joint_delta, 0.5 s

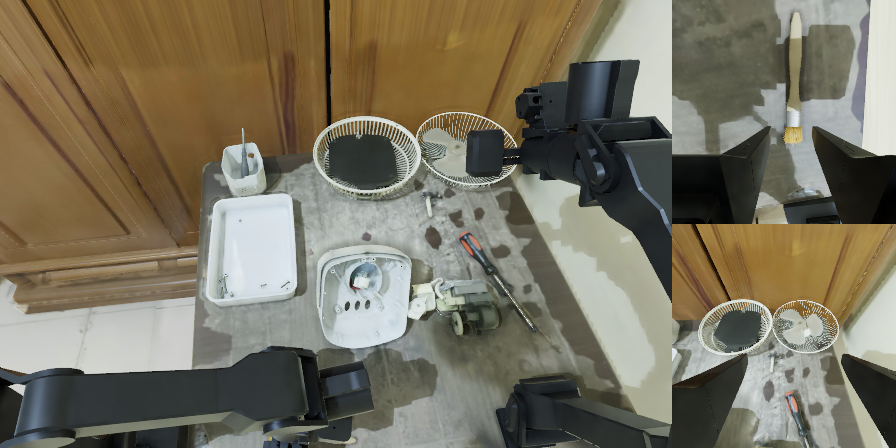R joints 0 69 74 -43 1 0, 352 -312 290, 79 -1 -61, -1 -100 1, 86. L joints -83 92 60 -60 0 17, 30 54 51, -1 3 -100, -98 17 2, 38. Camera -61 -6 710, 57 -5 -82, -9 -100 0

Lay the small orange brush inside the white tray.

R500500500500500500501 L490532469562499489501
